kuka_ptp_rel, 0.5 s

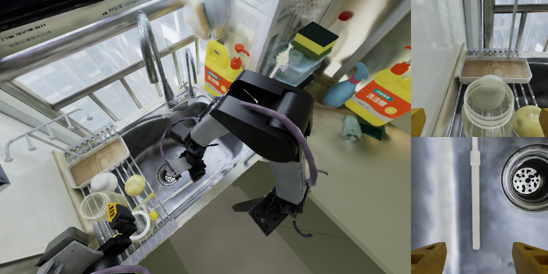R joints 21 121 55 -20 -23 -68, 278 -132 -82, -9 40 -91, 100 1 -10, 54. L joints -65 76 27 11 -66 -35, 255 123 148, 97 9 -24, 9 -100 0, 94. Camera 122 -97 533, 36 -27 -90, -60 -80 0

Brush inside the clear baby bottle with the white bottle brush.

R: PTP_REL {A1 0.18, A2 10.30, A3 -2.75, A4 12.96, A5 -0.14, A6 0.09}
R: GRIP(45.0)
L: PTP_REL {A1 4.43, A2 12.44, A3 -3.10, A4 20.50, A5 3.29, A6 5.70}
